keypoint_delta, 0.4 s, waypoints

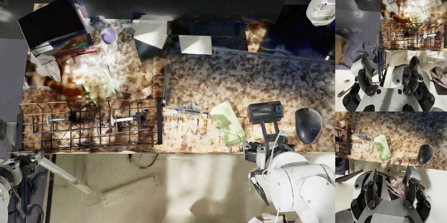R 220 905 215, -7 83 55, 99 0 14, 75. L -341 879 185, -3 76 64, 100 1 4, 100. Camera 1055, 0 95 31, 100 0 0

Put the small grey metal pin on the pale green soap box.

R519485454486482526518484520 L500500500496500500504500500
